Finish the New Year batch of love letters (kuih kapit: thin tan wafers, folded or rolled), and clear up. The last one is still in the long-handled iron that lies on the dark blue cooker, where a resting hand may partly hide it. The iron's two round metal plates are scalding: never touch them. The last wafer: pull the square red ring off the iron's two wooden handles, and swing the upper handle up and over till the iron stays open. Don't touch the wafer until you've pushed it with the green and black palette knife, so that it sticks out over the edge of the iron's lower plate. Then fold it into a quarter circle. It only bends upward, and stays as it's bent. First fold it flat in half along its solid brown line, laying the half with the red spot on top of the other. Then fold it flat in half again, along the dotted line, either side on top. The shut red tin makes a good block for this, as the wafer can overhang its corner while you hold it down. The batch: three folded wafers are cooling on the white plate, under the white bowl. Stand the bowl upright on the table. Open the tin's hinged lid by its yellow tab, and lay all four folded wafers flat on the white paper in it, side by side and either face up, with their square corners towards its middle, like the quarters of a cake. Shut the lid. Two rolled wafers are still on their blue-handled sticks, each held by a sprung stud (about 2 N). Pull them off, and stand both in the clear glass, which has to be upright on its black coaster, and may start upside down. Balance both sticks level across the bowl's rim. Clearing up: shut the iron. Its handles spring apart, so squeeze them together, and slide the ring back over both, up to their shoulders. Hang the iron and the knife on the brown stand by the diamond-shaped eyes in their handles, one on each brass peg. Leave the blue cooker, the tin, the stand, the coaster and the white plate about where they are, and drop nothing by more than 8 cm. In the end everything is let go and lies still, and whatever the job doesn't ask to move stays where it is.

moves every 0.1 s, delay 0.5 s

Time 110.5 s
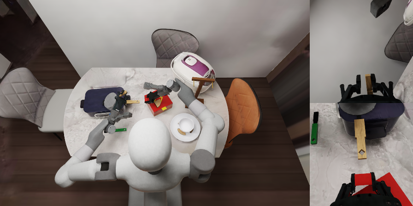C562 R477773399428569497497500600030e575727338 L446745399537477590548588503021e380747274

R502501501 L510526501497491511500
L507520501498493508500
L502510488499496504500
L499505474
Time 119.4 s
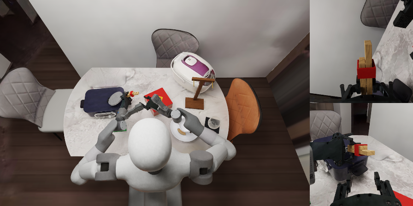C562 R476745383422512562561489579046e595752304 L452745400522521595549582471021e391760281

L508493489487512477490
L504504484487512476490
L504513477488510474490
L505513473490508472490e534531464
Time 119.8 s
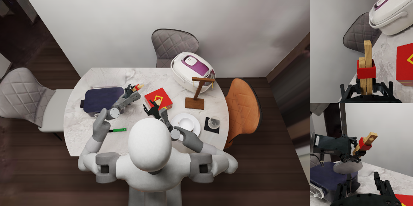C562 R482736373438490578578498562046e596758291 L465730399548528583559560446021e395760294

L512503475494503475490e542529465
L515492482497498478490
L510491490500498487490
L502498497500499496490
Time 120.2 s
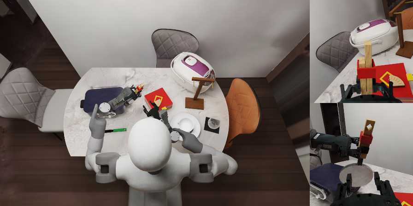C562 R482736372439489578579499562046e595759289 L471728391574519564560523423021e404766292

L497499501
L497499501
L497499501
L497499501
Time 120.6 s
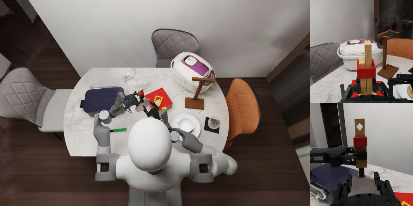C562 R482736372439489578579499562046e595759289 L476728383579502561561501421021e415775282

L497499501
hold
hold
hold
hold
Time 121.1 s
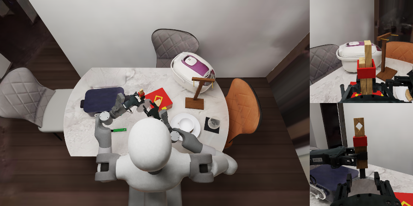C562 R482736372439489578579499562046e595759289 L477728383579500561561500421021e417775280

R493501506
R487501512
R485498516
R485496517
R486496517
R486496516
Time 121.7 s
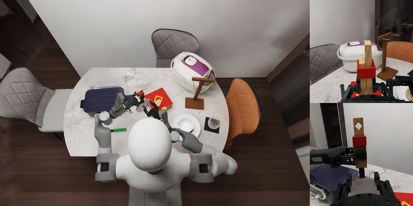C562 R481736373439490578579499562046e594759290 L476727383579500562562500421021e417775280

R490497512
R493497509
R496498504501500500462
R498498501501500500462
